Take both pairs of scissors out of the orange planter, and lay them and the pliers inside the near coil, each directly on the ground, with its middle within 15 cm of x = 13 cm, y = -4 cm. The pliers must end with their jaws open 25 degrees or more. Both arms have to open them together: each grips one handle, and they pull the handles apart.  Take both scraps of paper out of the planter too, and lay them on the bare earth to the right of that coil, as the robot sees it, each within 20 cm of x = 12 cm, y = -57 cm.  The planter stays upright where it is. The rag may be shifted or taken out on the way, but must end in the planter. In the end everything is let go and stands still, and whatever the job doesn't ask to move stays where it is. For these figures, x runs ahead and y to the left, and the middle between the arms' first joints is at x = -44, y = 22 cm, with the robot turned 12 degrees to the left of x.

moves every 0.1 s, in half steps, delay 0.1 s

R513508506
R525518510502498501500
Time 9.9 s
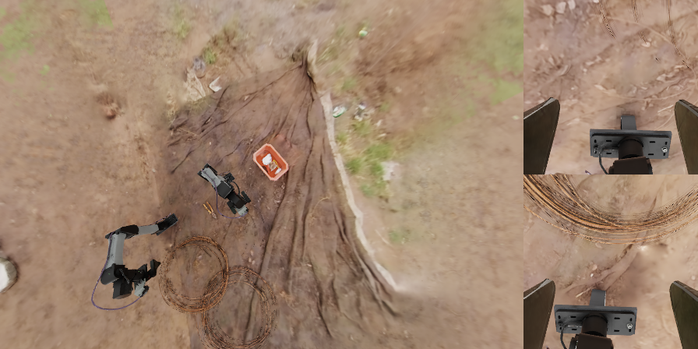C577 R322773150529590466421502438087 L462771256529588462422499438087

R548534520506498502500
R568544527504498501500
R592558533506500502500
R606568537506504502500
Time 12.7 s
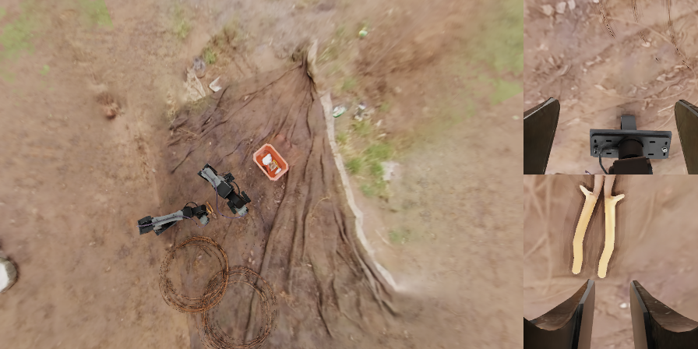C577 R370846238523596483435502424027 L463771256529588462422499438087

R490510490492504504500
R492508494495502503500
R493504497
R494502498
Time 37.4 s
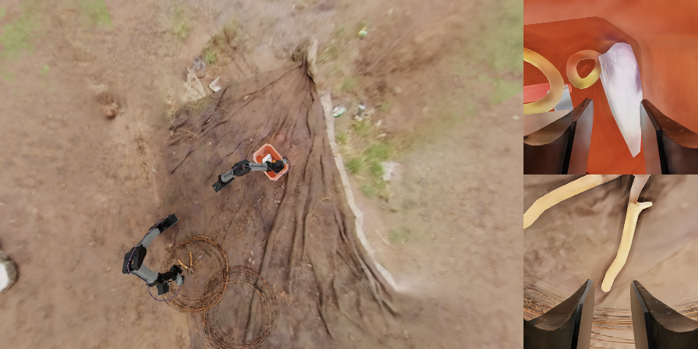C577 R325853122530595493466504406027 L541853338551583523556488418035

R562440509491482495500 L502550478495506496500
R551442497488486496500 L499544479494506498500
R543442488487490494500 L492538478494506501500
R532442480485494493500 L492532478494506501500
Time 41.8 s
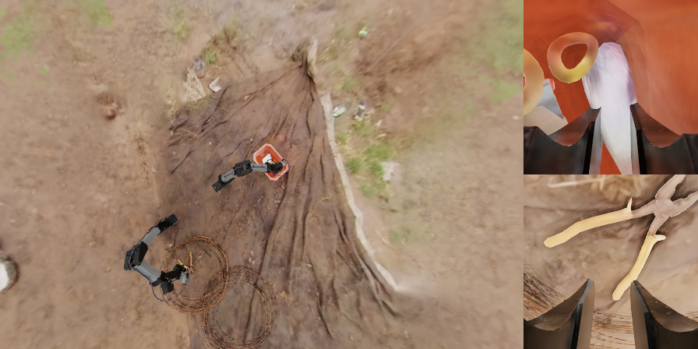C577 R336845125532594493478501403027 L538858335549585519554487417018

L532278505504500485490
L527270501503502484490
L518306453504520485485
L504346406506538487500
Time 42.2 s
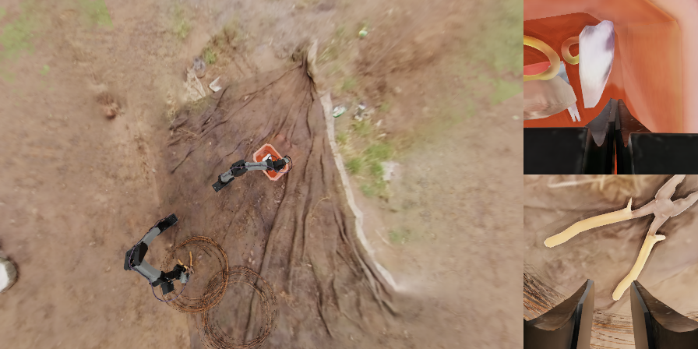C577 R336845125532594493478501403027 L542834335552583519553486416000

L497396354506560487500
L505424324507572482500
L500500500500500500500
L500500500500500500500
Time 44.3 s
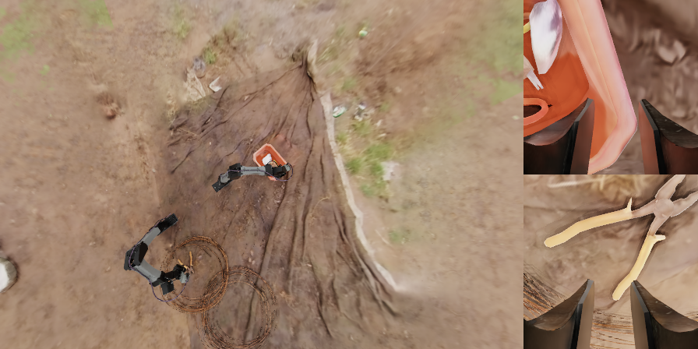C577 R336845125532594493478501403027 L540825319554583513542487410034

L491490575498458499500
L491490565498462499500
L492494555500468500500
L488502550499472502500
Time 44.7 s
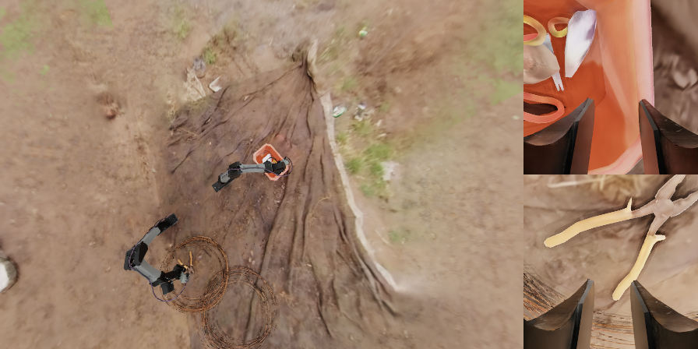C577 R336845125532594493478501403027 L540823328552582523558486420034

L490506538500480503500
L492508529500488503500
L492508522500492503500
L495510519499494504500
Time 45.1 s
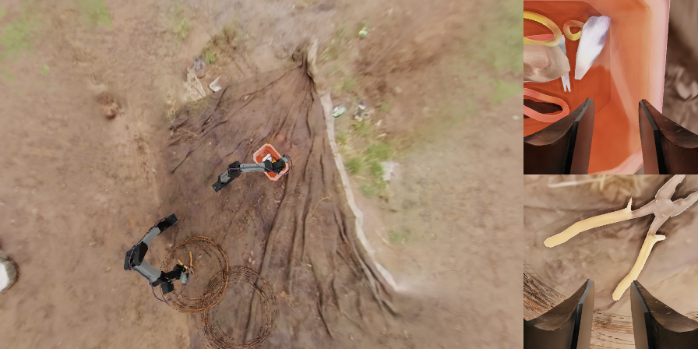C577 R336845125532594493478501403027 L539822331550582527564486425034

L495510519499494504500
L495508519
L495514516
L494518511
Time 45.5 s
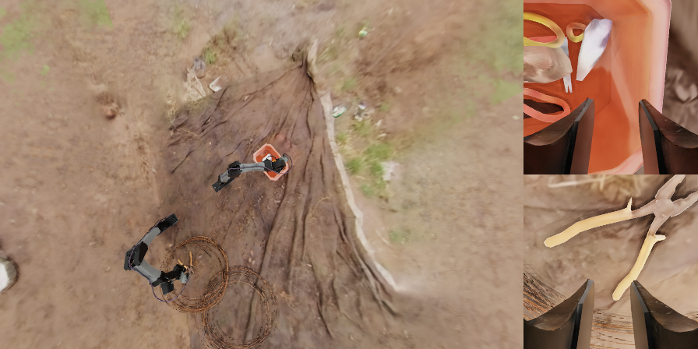C577 R336845125532594493478501403027 L539821333550582528565485426034

L497516503
L498510499
hold
L501496498
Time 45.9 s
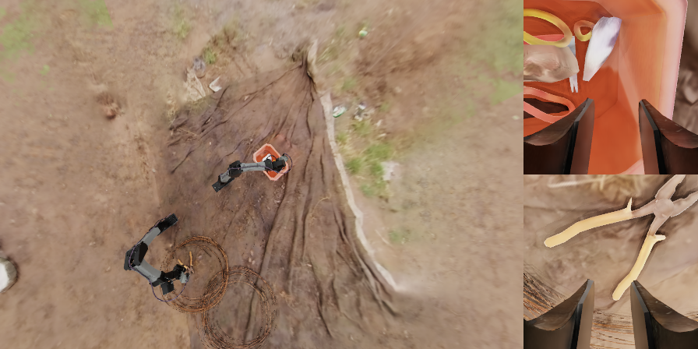C577 R336845125532594493478501403027 L539824334548583528567487427034

L503496500
L503496500
hold
hold
hold
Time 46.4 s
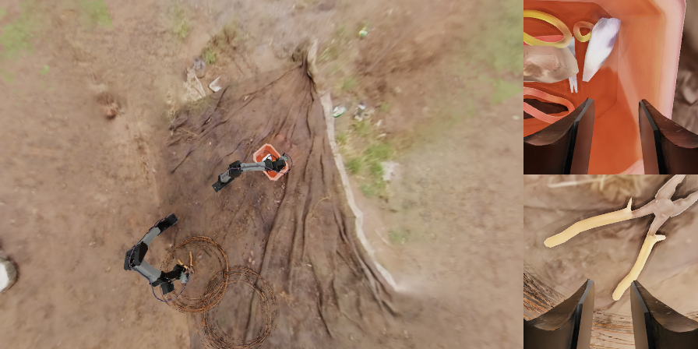C577 R336845125532594493478501403027 L539823334548583528567487427034

L510508500504512495500
L522518502506524492500
L525546507508540491500
L524576509508550493500
L517604514508552496500
L519614515508552496500
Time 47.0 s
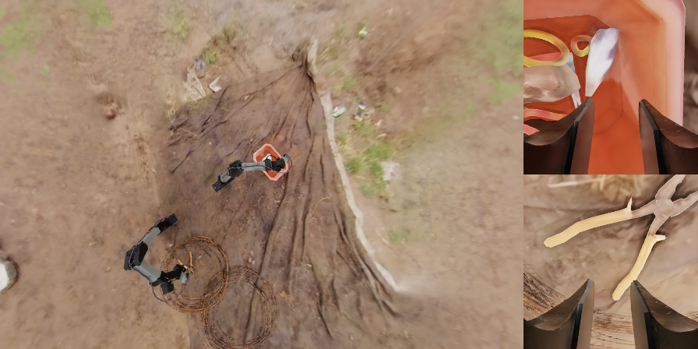C577 R336845125532594493478501403027 L541829336553581525556488418034

L513612506505540497500
L513602500503528497500
L511584493501518496500
L508572491499514494500
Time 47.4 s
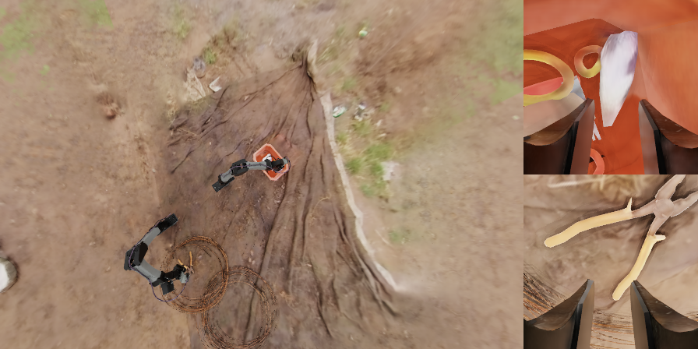C577 R336845125532594493478501403027 L541846338553582519545491411034

L503562490499510494500
L503556490498510496500
L503552487500510497500
L498554486498510499500
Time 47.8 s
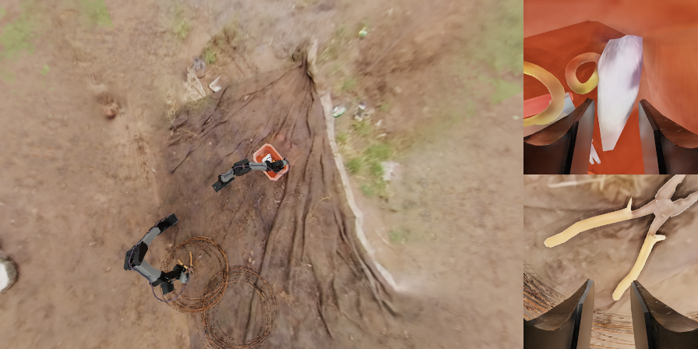C577 R336845125532594493478501403027 L541854338555582518544491411034

L491548485499510502500
L487542484499508504500
L484536485498508506500
L484534487498508506500
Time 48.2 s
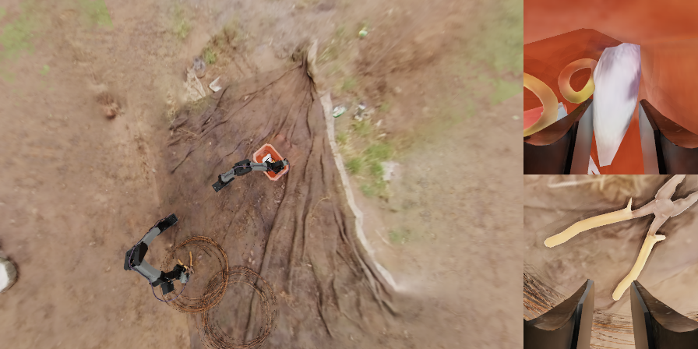C577 R336845125532594493478501403027 L542856338556581518543489411034

L483534489498508506500
L484532487499508504500
L484530487499508504466
L483526492499506507466
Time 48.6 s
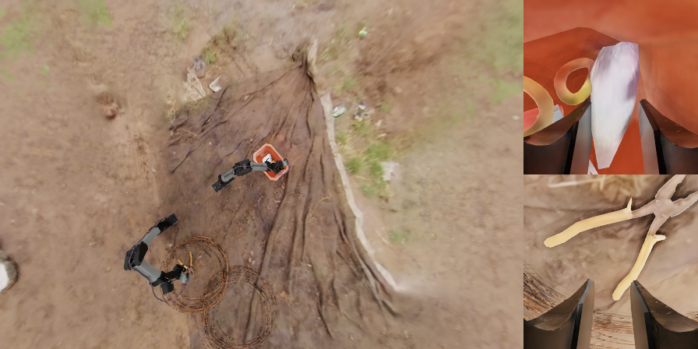C577 R336845125532594493478501403027 L542857337556581517542489410025

L491514495499504504483
L490512497499502504484
L490512497499502504484
L490512497499500504484
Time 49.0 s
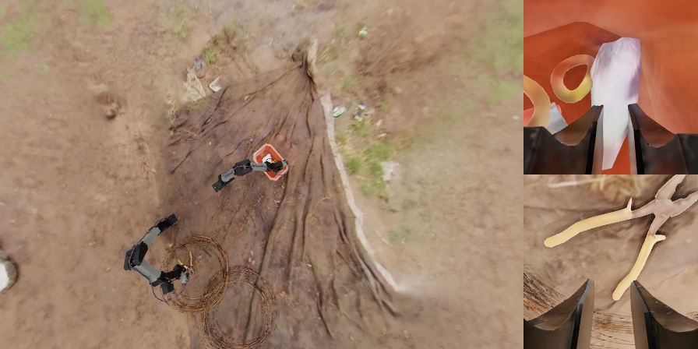C577 R336845125532594493478501403027 L542858337556581516541489409016

L490512497
L490512497
L491512498
L491512498
L491512498
L491510498
L491494498
L490474497
L490438497
L490402497
L491354498
L497308500
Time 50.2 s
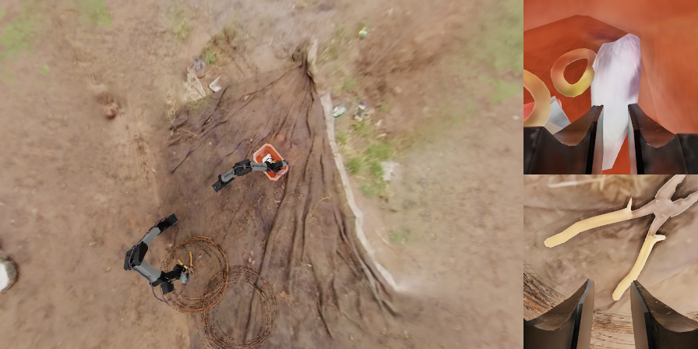C577 R336845125532594493478501403027 L539858337553584515541490409016

L514266501503500490490
L524242499504502483490
L523270449505518478490
L514312400505534478490
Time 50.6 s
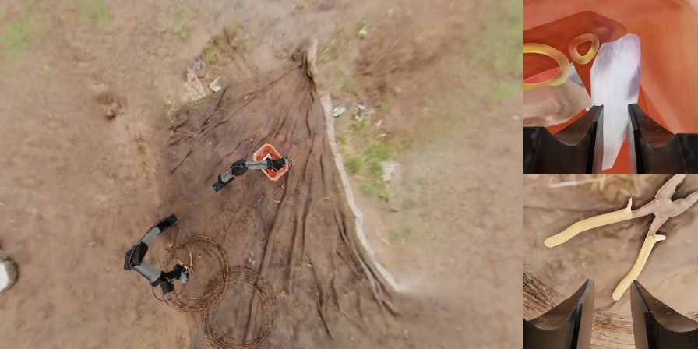C577 R336845125532594493478501403027 L541836337551585514540491409016

L509370343505550478490
L518402306503564474490
L517420298504568470490
L522420307503568461490
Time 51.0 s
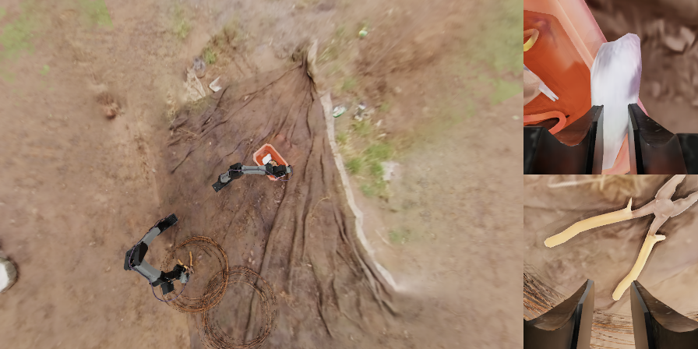C577 R336845125532594493478501403027 L540827314554584502516493402016

L521414314501568454490
L521404314497568449490
L510402313496568445490
L502402309491568444490
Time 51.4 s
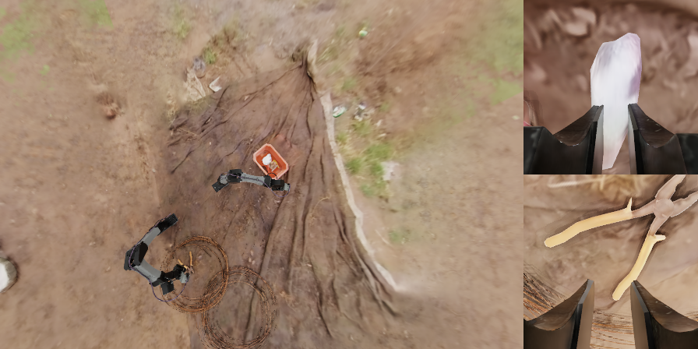C577 R336845125532594493478501403027 L537831285556581483480494402016

R512496510507508495500 L487408309491568444490
R526494521513516490500 L481406310487568443490
R551486541525532479500 L467406314484568443490
R573480559535544472500 L459400315482568442490
